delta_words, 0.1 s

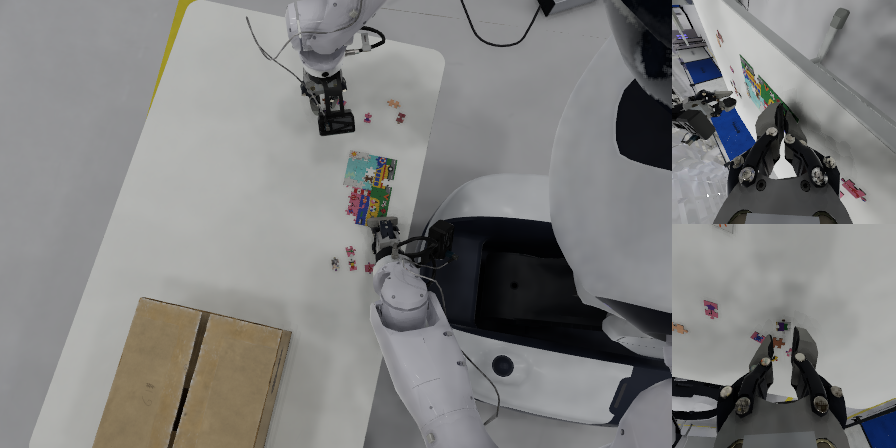R -24 942 485, 2 100 -7, -99 2 -12, 23. L 90 957 237, -6 64 77, 5 77 -64, 0. Camera 968, 0 97 23, 100 0 0

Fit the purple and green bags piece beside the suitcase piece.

R down 11 near 1 tipaway 0 open 1 L right 1 down 5 near 5 tipnear 1
